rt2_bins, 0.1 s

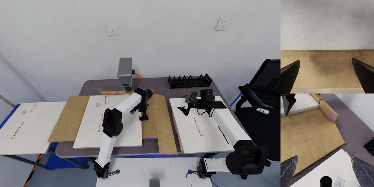R 370 -205 217, 57 56 -59, 79 -57 23, 88. L 352 47 92, -1 -6 -100, 100 5 -1, 87. Camera -119 55 863, 67 2 -75, 0 -100 -3

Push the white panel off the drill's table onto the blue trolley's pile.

0 126 120 126 123 131 132 0 128 132 128 128 128 128 0
